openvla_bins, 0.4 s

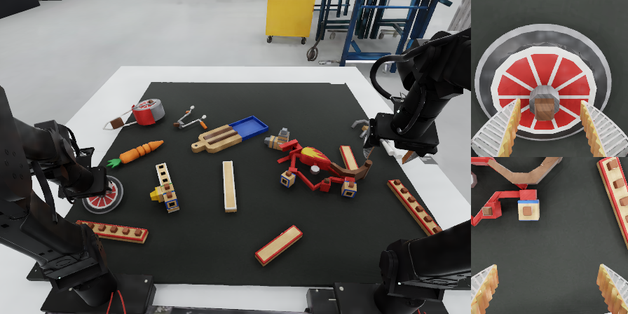R 333 -6 555, 8 57 82, 96 17 -22, 70. L -365 91 679, -3 39 92, 98 -15 9, 43. Camera 566, -1 -75 -66

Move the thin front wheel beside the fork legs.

128 128 128 128 128 128 198 127 131 134 128 128 128 118
